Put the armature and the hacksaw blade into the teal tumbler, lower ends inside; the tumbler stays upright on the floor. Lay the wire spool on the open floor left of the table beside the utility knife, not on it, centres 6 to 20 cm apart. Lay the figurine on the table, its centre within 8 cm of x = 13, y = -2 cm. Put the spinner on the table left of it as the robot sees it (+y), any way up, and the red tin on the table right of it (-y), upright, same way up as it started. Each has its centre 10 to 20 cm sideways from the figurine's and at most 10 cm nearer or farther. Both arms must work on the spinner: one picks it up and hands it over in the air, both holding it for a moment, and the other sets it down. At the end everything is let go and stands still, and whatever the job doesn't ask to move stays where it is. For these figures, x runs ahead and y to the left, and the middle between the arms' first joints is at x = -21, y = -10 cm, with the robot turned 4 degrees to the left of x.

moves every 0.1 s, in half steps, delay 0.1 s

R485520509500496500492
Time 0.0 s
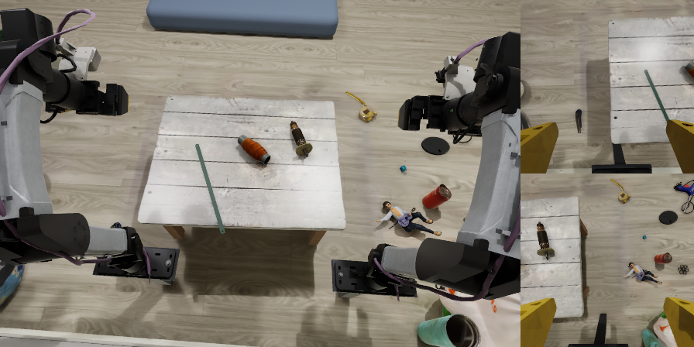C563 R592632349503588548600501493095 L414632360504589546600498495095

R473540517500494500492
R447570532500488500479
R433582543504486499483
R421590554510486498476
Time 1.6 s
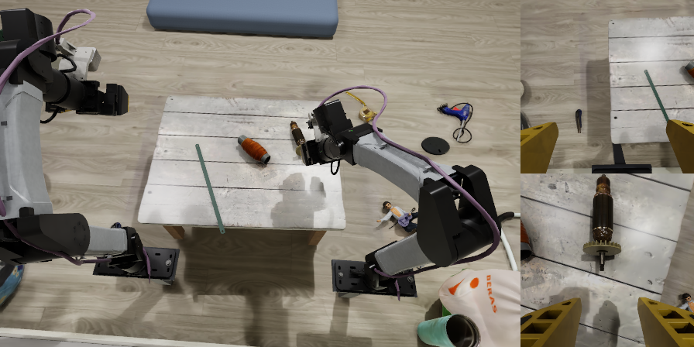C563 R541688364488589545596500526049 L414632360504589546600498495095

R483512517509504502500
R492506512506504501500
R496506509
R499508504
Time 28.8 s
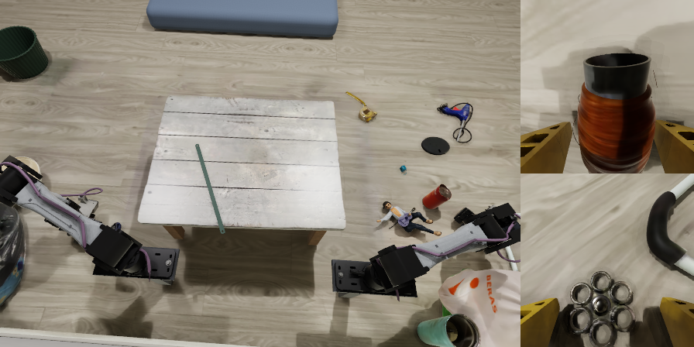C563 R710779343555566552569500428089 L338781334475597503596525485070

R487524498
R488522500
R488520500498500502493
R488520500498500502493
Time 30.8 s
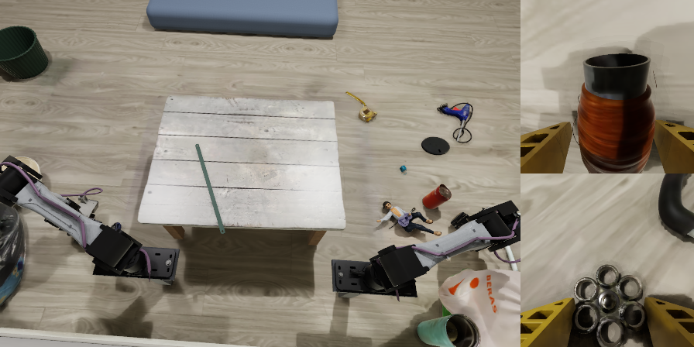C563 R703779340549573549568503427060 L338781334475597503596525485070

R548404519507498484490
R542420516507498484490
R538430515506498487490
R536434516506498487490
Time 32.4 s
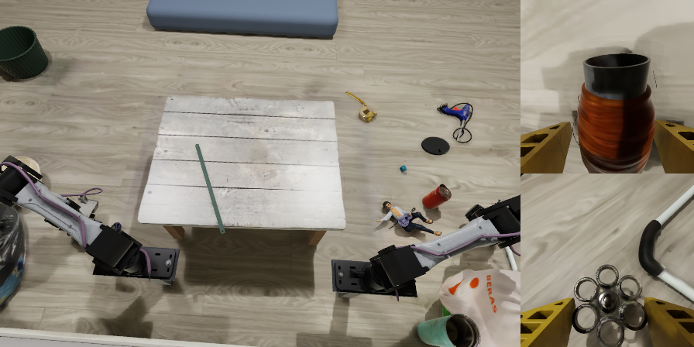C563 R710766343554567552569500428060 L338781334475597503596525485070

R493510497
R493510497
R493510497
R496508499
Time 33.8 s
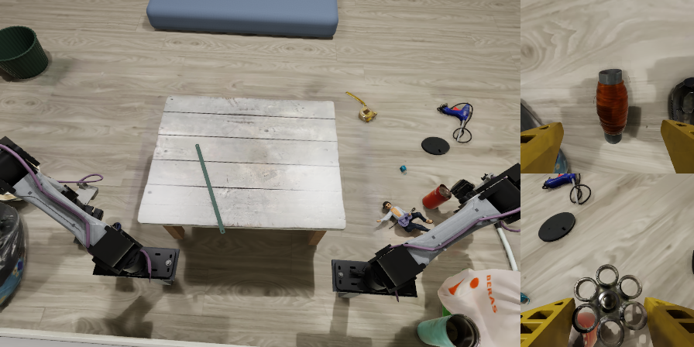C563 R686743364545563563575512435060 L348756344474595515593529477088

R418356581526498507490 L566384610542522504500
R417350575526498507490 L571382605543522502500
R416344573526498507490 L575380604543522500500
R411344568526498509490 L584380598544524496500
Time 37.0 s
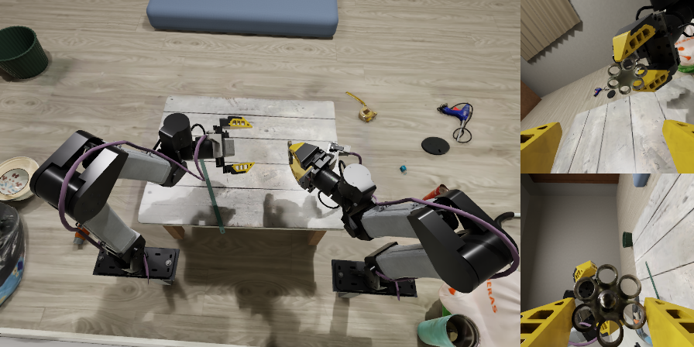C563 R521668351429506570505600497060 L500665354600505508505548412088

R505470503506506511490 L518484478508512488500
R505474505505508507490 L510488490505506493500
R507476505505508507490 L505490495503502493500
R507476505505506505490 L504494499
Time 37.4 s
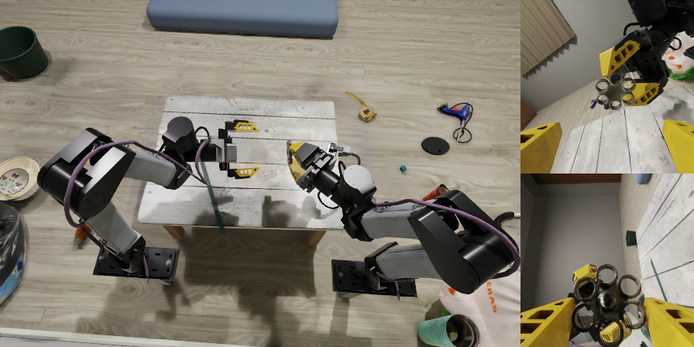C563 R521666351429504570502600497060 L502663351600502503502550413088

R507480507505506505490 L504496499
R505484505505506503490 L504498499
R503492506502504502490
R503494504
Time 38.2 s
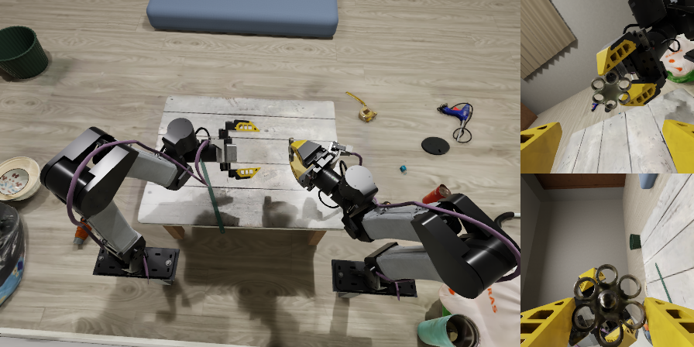C563 R522664351431501572500600499060 L502662351600499503503550414088

hold
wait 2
L513504502
L527504503
L550502505
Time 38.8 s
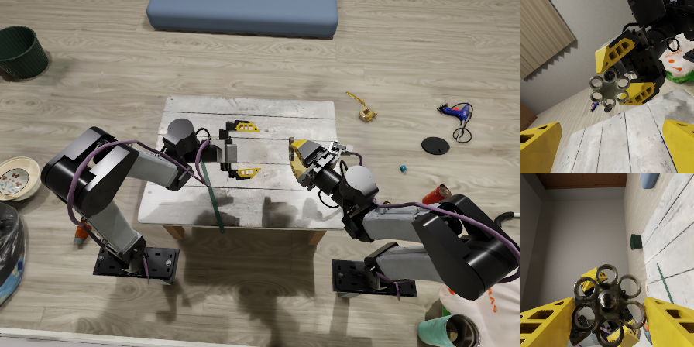C563 R522664351431501572500600499060 L503664350600500502501549413088

L563494512
L572488517506496497500
L571492521504494497500
L563494521502494500500
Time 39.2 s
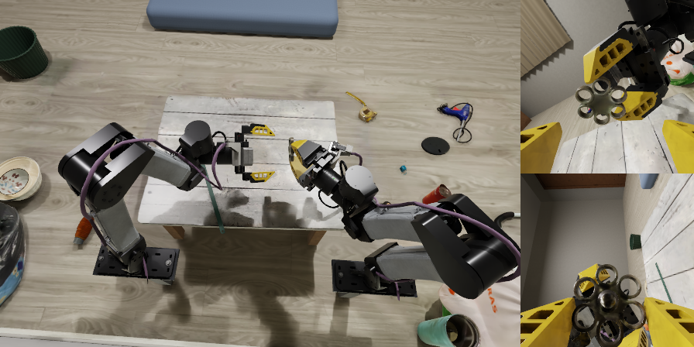C563 R522664351431501572500600499060 L514665349600500500500550413088

L555494520502494500500
L542492518502494500500
L536494518
L525494516
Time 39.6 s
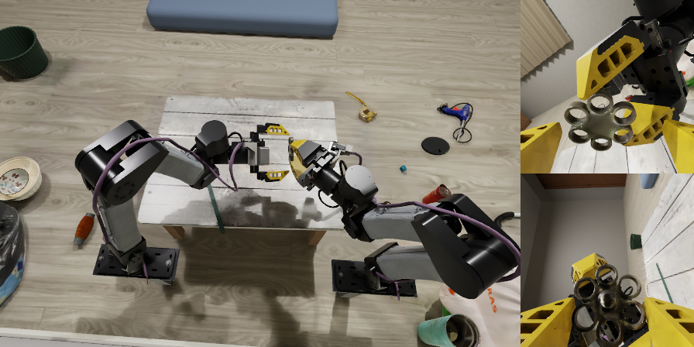C563 R522664351431501572500600499060 L522665350600500501501550413088

L519494515
L510494512
L508494511
L508494511
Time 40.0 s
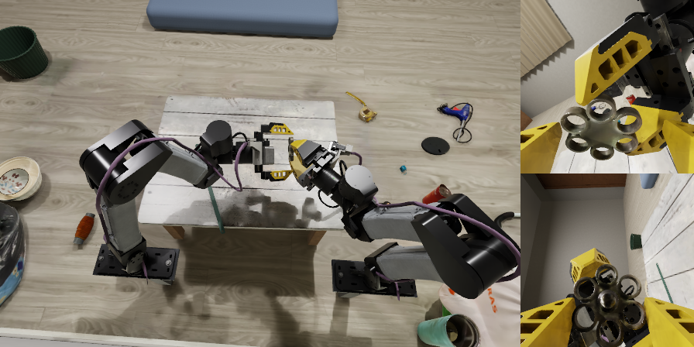C563 R522664351431501572500600499060 L523665351600500502501550413088

L508492511
L508492509502498500493
L505494507502498500493
L503498504502500500486
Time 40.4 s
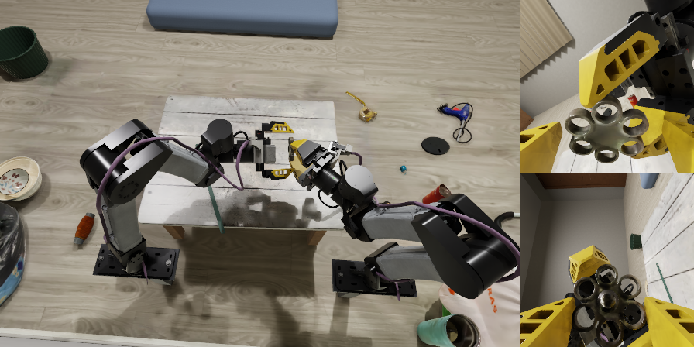C563 R522664351431501572500600499060 L524664352600500502502550413084

L500500502502500500486
L500498502502500500486
L500498500502500500486
L500498500500500500486
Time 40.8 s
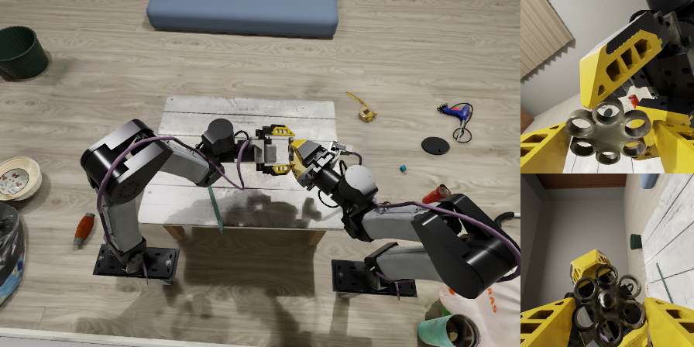C563 R522664351431501572500600499060 L524664352600500503502550414065

L500498500500500500486
L498500498500502500486
L498500498500502500493
L500500498500502500493
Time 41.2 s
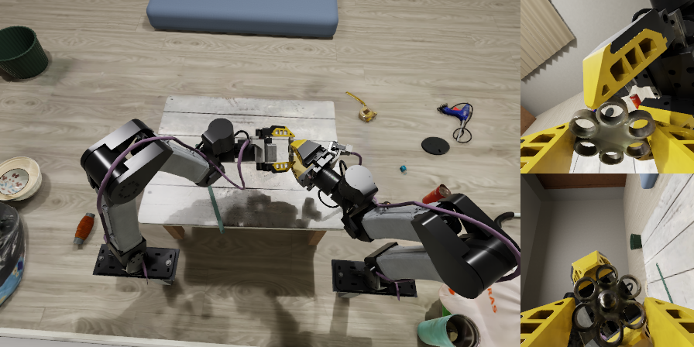C563 R522664351431501572500600499060 L524664352600500504503551414061

L500500498500502500493
R502498500500500500523
R502498500500500500523
R502500500500500500516
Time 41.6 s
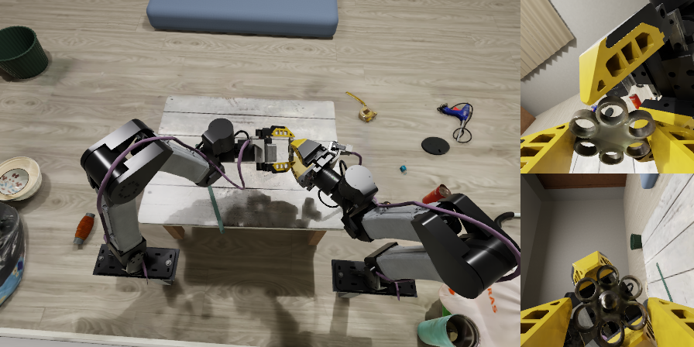C563 R522664352431500572500600499081 L524665352600500503502550413061

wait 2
R502504500 L500496500
R502504500
R502504500 L500496502
R507506495 L486496503
R512506488 L474498501
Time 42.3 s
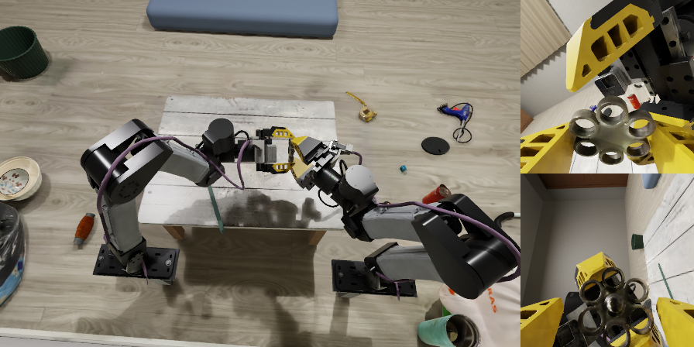C563 R522663351431499572499600500082 L524665352600501502502550413061

R520508478 L448500504500496502490
R529516468 L425502510501492506490
R530516466495500497500 L403510537504478524490
R526528465490498492500 L400510554507470537490
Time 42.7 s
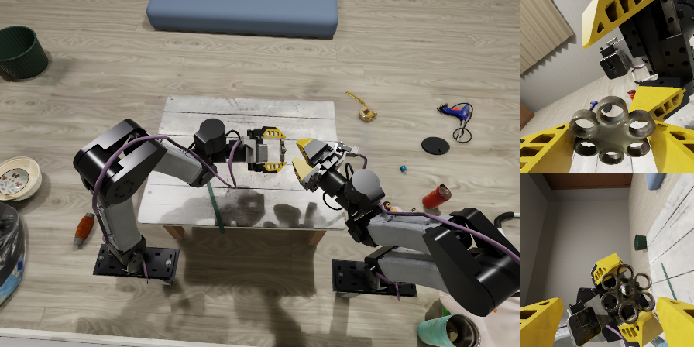C563 R525660348431495573497600504082 L515666355600504508504550413061

R499552472481498475493 L398522564509464557490
R474570481472496459493 L393548567506460574490
R436594486465496435486 L390572562499464592490
R415606494464498417486 L382582553497468600490
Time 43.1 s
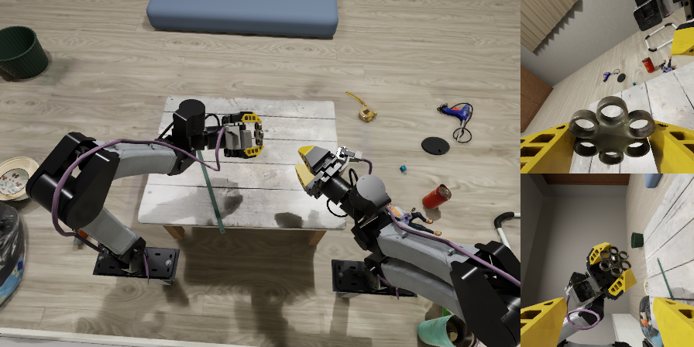C563 R522662343428506570508600500071 L500665367592528528507559419061

R410614487471498402486 L376586534490480608490
R421622482479498392486 L369586519486488610490
R434624472491496388486 L367580505481502612490
R441612467501492388486 L365582497472510611490
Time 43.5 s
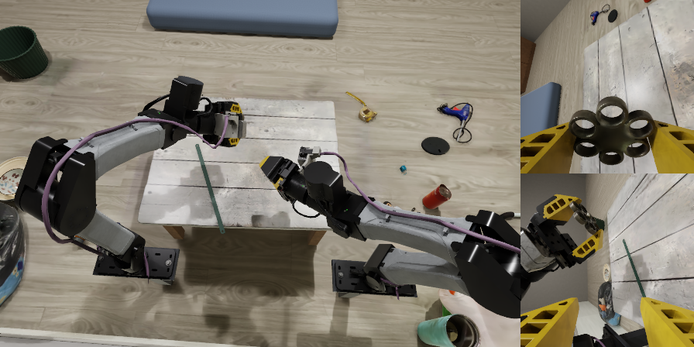C563 R501672339433543561549587494049 L485671377566566537487558420061

R443606460512488390486 L363586487464520609490
R447600455520484392489 L363580477457528606490
R452592452527480397495 L370564468454534592490
R454584452532478400500 L379550464455536582490
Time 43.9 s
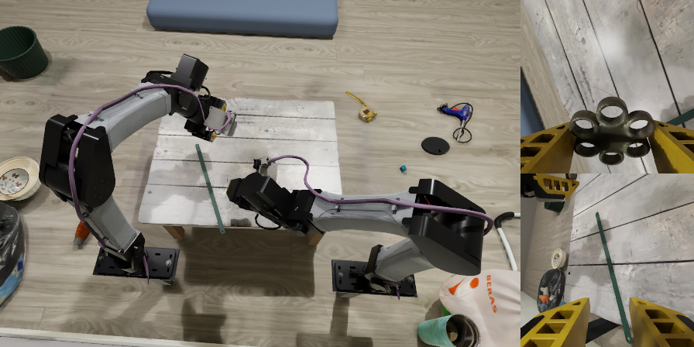C563 R484684330451565557583555509033 L469681382529593523457534417061

R465572458533478408500 L398536456457532565490
R472564462533480416500 L414526455461526552490
R495552472530484431500 L436514455468520535490
R506544480528488442500 L454506460476514525490
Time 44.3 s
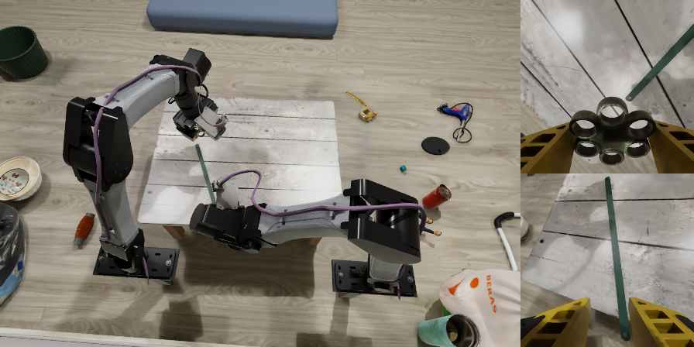C563 R471692321465571561594522528033 L459685382507599508440511420061

R521532492520494455500 L467502464481508516490
R522524500516498466500 L476502468484504511490
R525518505512502475500 L480502471485502509490
R525518505508502480500 L483502473487500507490
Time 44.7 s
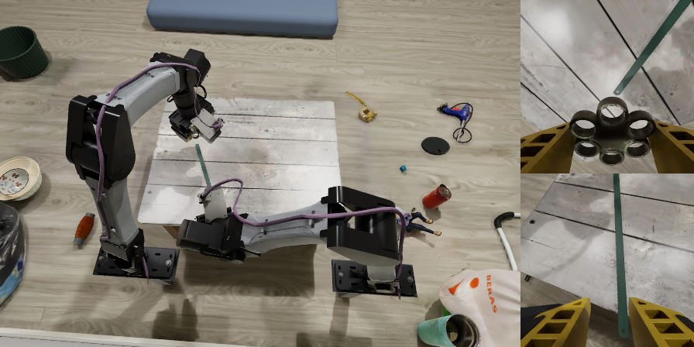C563 R471694320471571564594508533033 L457685381503600505438506422061

R521520504507502482500 L483502475487500507490
R521520504507502482500 L485502476489500504490
R519520503505504483500 L488502482491500504490
R519518503503502485500 L494500489494500503490
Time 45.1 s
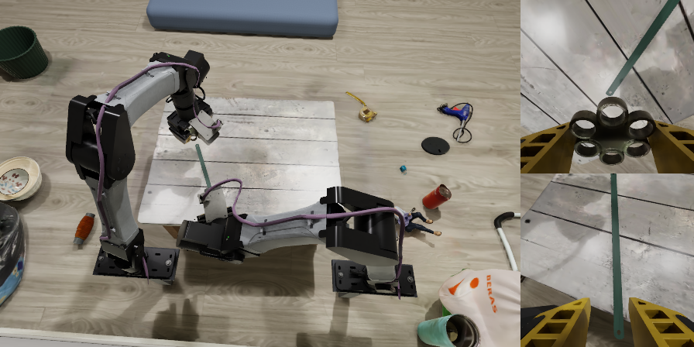C563 R472695320474571566594504533033 L455685378501600501437501422061

R513508502502502491500 L499500494
R508502500
hold
hold
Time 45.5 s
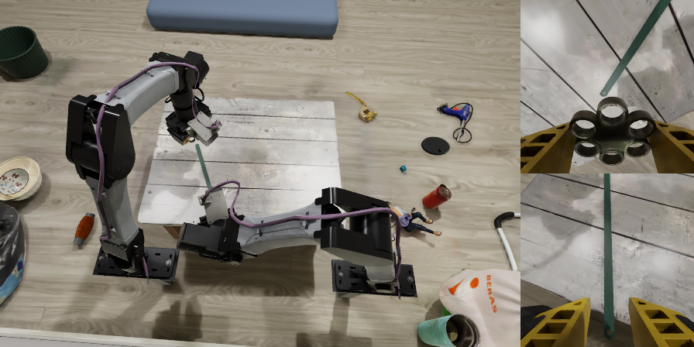C563 R474696320478571567595499532033 L454685378500600500437500422061

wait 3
R499510504
R497518507
R494534513
R495546517
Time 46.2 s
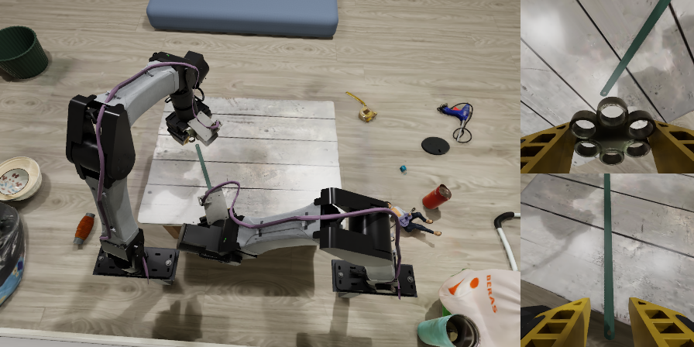C563 R473698320478571567595499532033 L454685378500600500437500422061

R496552519
R498552521
R496544521
R495538517
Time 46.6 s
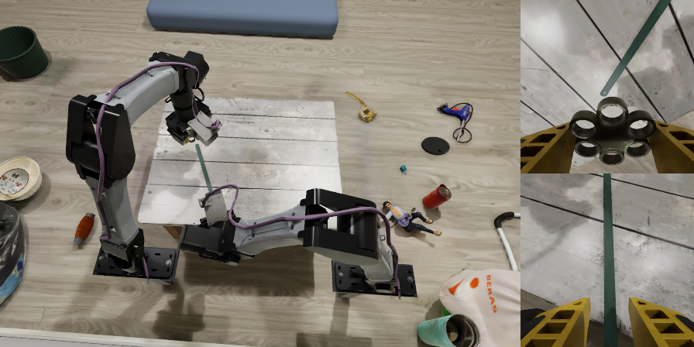C563 R473705322479571567595499532033 L454685378500600500437500422061

R494530513
R496526511
R500522508
R501518506
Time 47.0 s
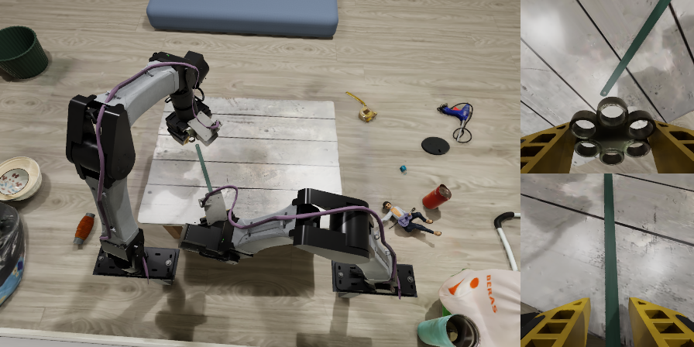C563 R471708324478570568595499532033 L454685378500600500437500422061

R503516506
R503514506
R505514505
R505516505
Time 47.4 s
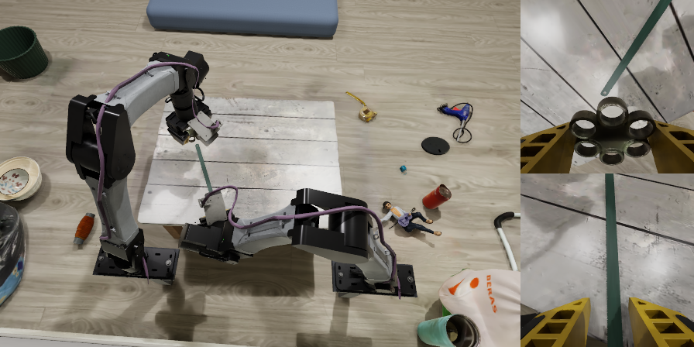C563 R471708324477570568595500532033 L454685378500600500437500422061

R505514503496498499491
R502510500496496499491
R502508498496496499482
R503508493496498499484
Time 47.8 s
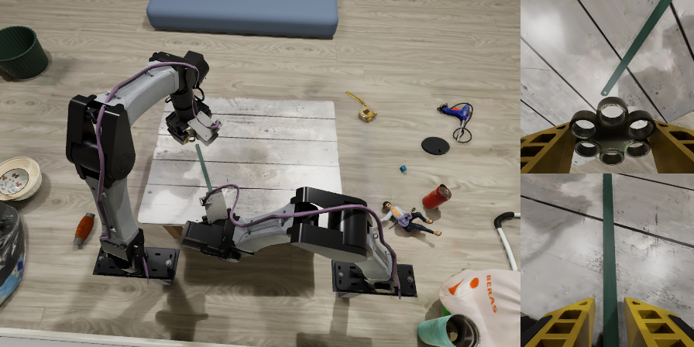C563 R472709325477570568595500532019 L454685378500600500437500422061

R503508493496498499487
R502508491496498499490
R505508493496498499491
R505506493498500498495
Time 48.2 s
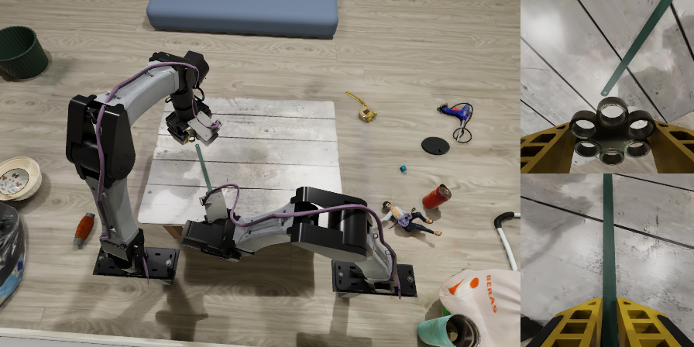C563 R471709325477570568595500532012 L454685378500600500437500422061

R505498493498500498495
R505490493498500498495
R505468495
R505446495
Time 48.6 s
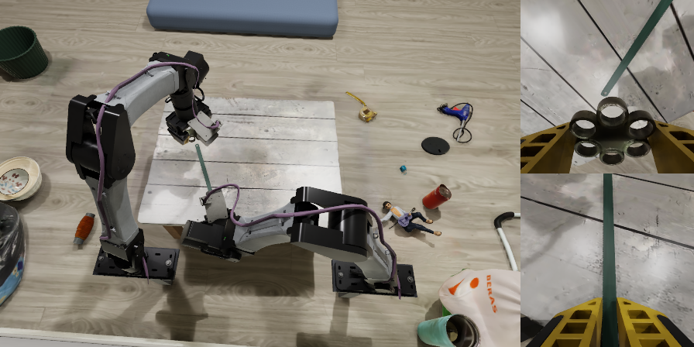C563 R472709325477570568595500533012 L454685378500600500437500422061

R505422495
R499400496
R492402501
R487408507505502507490
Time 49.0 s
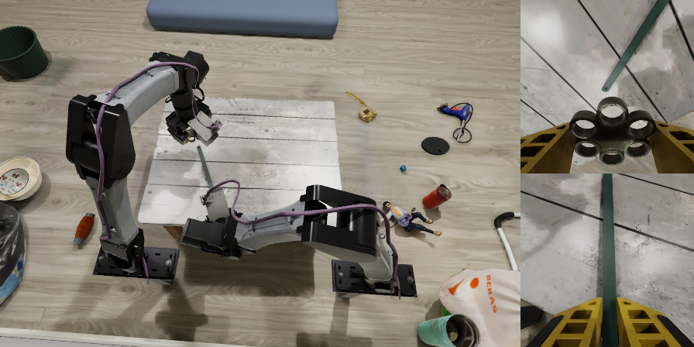C563 R474703324479574564594497534012 L454685378500600500437500422061

R487428507506502509490
R489442508508502509490
R487446509508502509490
R484444511508504511490
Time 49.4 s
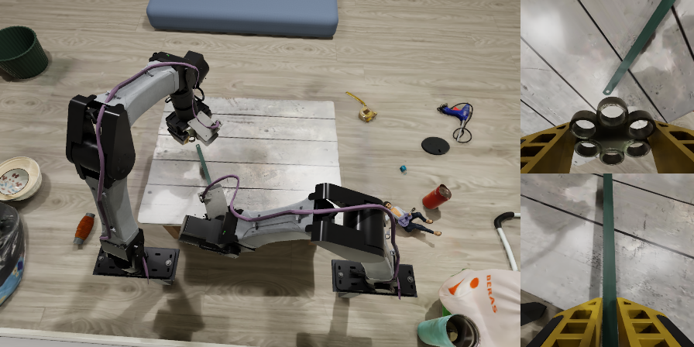C563 R474701323480575563594496535012 L454685378500600500437500422061

R484444511509504513490
R482442512509504513490
R482446512509504513490
R488460510508504509490
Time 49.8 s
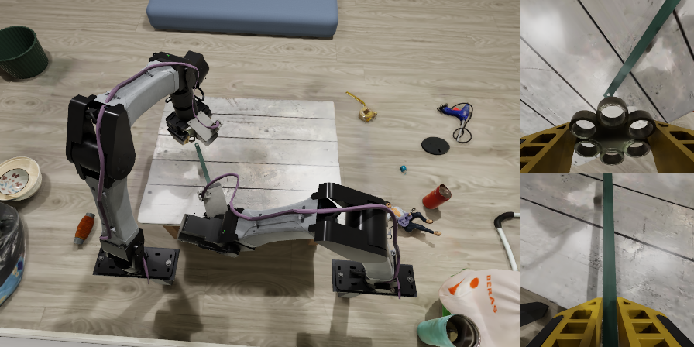C563 R472696323477574564594499535012 L454685378500600500437500422061

R498482509507504505490
R505500505
R506506501
R504506501
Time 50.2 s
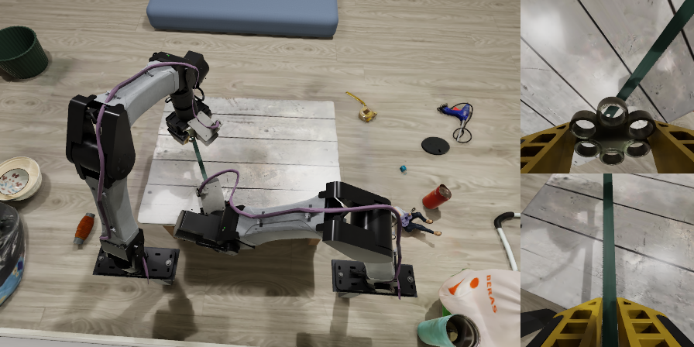C563 R471693325476571566594501533012 L454685378500600500437500422061

R504508499
R504508499
R504508497
R502508498
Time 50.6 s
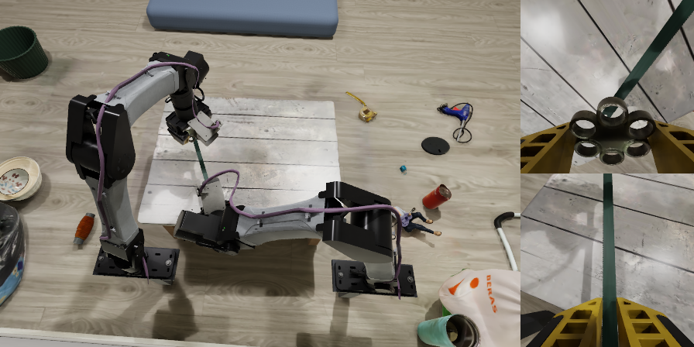C563 R472693325477571566595500533012 L454685378500600500437500422061

R502506500
R500504500
R500504500
hold
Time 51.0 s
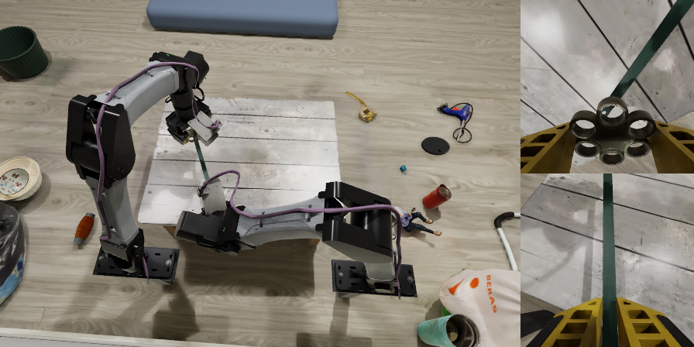C563 R472694325477571566595500533012 L454685378500600500437500422061

hold
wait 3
R520496521501502494490
R539490544502504489490
R575476575503510481490
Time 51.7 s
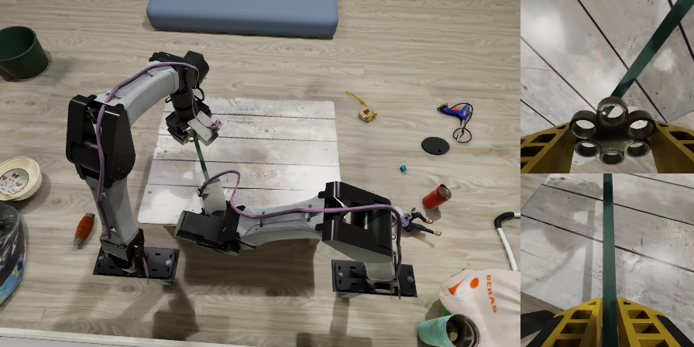C563 R474694326479571567595499532012 L454685378500600500437500422061

R600460599503514475490
R619444603505514471490
R631442597502512467490
R642448585499510462490
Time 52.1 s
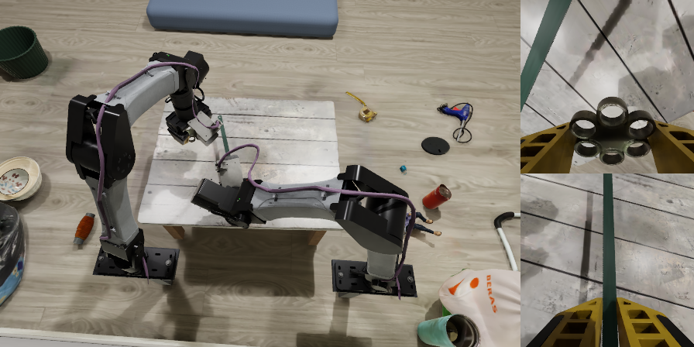C563 R490688344493572569597489521012 L454685378500600500437500422061

R649452577496510458490
R657454566494510456490
R661454555489510455490
R665452542486512456490
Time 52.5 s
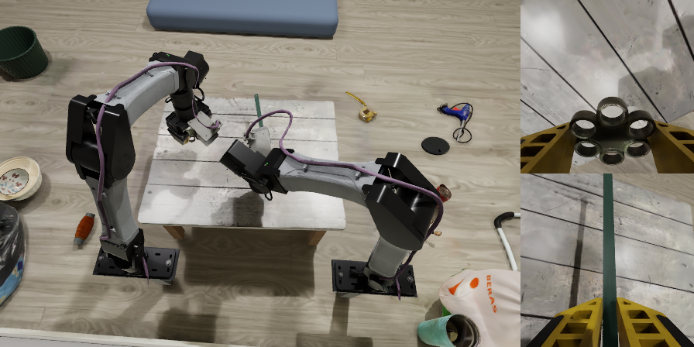C563 R513681358512572568596473511012 L454685378500600500437500422061

R665450534484512456490
R669448521480512459490
R667444513478510459490
R667440501474512462490
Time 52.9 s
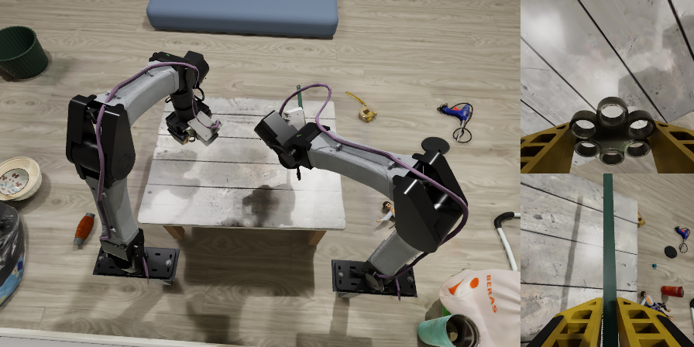C563 R540675364533573560590457503012 L454685378500600500437500422061

R666436493472512462490
R663434481469512465490
R661430471467512468490
R659430458464512470490
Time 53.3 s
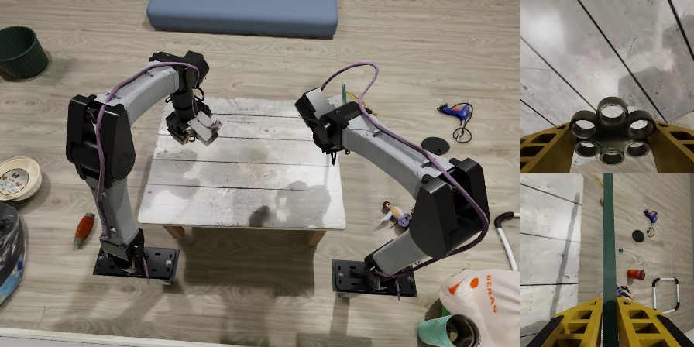C563 R566667364550574545583444500012 L454685378500600500437500422061

R657430448460512473490
R652430434457512478490
R647430425454512480490
R640428412450512485490
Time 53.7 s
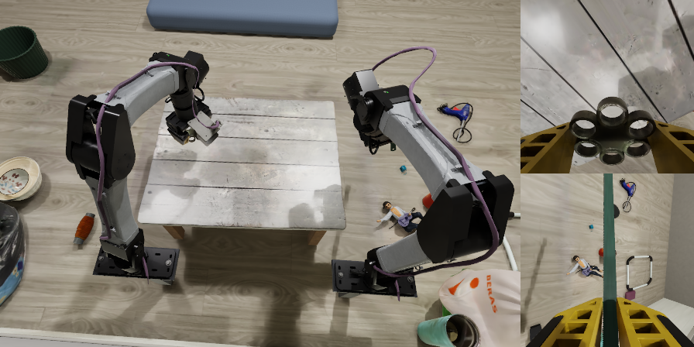C563 R592658358563574525576435500012 L454685378500600500437500422061

R634428403447512488490
R626432391446512492490
R620434380444512496490
R609442369442512505490
